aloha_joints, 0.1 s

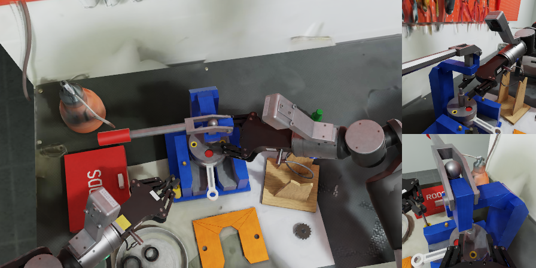R joints 16 32 -14 -98 16 27 59, 467 -65 126, 34 86 -39, 93 -37 0, 34. L joints -66 67 109 -120 -60 -16 6, 392 39 125, 55 -80 -24, -82 -57 0, 4. Camera 170 21 918, 36 -6 -93, -15 -99 0
[-1.153, 1.171, 1.906, -2.094, -1.049, -0.280, 0.108, 0.06, 0.274, 0.563, -0.238, -1.702, 0.272, 0.465, 1.026, 0.48]

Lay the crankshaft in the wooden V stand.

[-1.153, 1.171, 1.906, -2.094, -1.049, -0.281, 0.108, 0.00, 0.338, 0.556, -0.280, -1.627, 0.270, 0.422, 1.098, 0.49]
